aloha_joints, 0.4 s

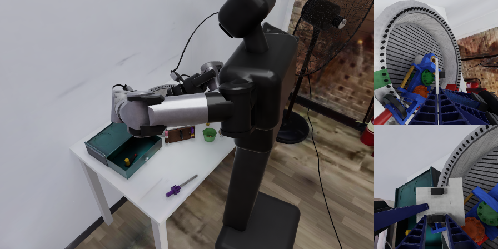R joints -31 -31 51 -131 6 77 11, 405 -11 187, 79 26 -55, -19 -75 -63, 29. L joints -84 55 -97 -76 -11 -41 -56, 432 5 193, 5 -83 -55, -40 -52 75, 4. Camera -151 858 1044, 31 -65 -70, -90 -44 1
[-1.465, 0.963, -1.691, -1.320, -0.192, -0.711, -0.974, 0.04, -0.534, -0.533, 0.892, -2.280, 0.100, 1.352, 0.195, 0.28]

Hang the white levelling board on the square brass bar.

[-1.465, 0.964, -1.692, -1.320, -0.193, -0.712, -0.974, 0.00, -0.516, -0.545, 0.901, -2.363, 0.111, 1.419, 0.194, 0.28]
